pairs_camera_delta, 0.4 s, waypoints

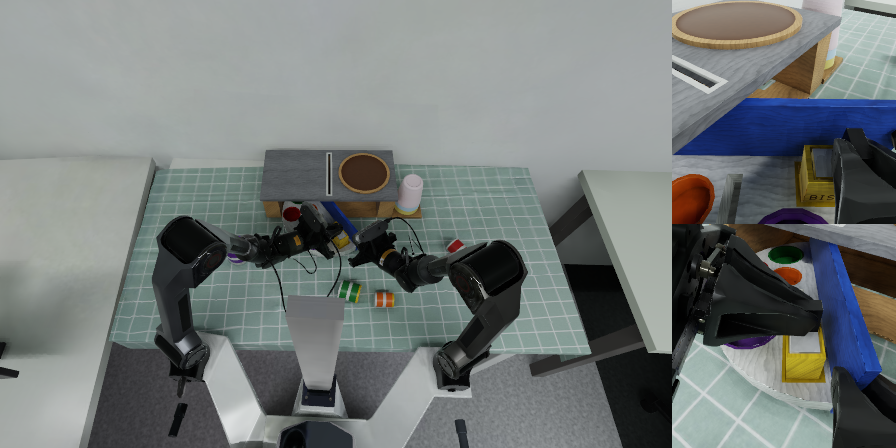R 61 42 968, -48 -31 82, 82 -48 31, 8. L 0 15 969, 75 -22 62, 56 71 -43, 11. Camera 914, 2 -52 -85

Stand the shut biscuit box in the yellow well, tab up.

R: position x=-2 y=-4 z=+0 rotation rx=+0.7 ry=-0.6 rz=+0.2 grip=-5 | L: position x=+0 y=-1 z=-2 rotation rx=-0.5 ry=-0.3 rz=-0.2 grip=-11
